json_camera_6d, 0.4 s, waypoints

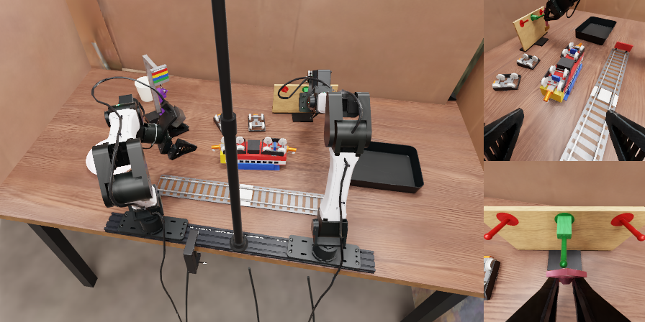R 245 -215 1236, 0 -18 98, 100 1 0, 13. L -160 -71 1025, 83 6 56, 36 71 -61, 85. Camera 919, 0 -66 -75
{"right": {"position": [0.245, -0.215, 1.236], "rotation": [0.006, -0.984, -0.179, 1.000, 0.006, 0.001], "gripper": 0.013}, "left": {"position": [-0.160, -0.071, 1.025], "rotation": [0.432, -0.704, -0.564, 0.357, 0.708, -0.609], "gripper": 0.085}}

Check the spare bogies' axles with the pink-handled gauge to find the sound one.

{"right": {"position": [0.243, -0.220, 1.257], "rotation": [0.003, -0.985, -0.174, 1.000, 0.001, 0.014], "gripper": 0.000}, "left": {"position": [-0.160, -0.071, 1.025], "rotation": [0.432, -0.703, -0.565, 0.357, 0.709, -0.609], "gripper": 0.084}}
